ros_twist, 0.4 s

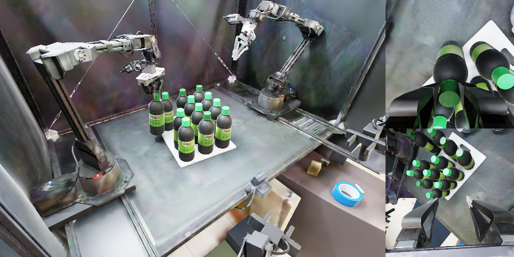R 46 -182 346, 9 57 -82, 52 -73 -44, 56. L 128 174 227, -4 4 -100, 57 -82 -6, 29. Camera -570 479 604, 66 -47 -59, -58 -82 0

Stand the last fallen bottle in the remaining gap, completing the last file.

right_twist: {linear: {x: 0.000, y: 0.000, z: 0.000}, angular: {x: 0.00, y: 0.00, z: 0.00}}
right_gripper: {position: 0.056}
left_twist: {linear: {x: -0.042, y: -0.055, z: -0.018}, angular: {x: -0.15, y: 0.03, z: 0.80}}
left_gripper: {position: 0.000}
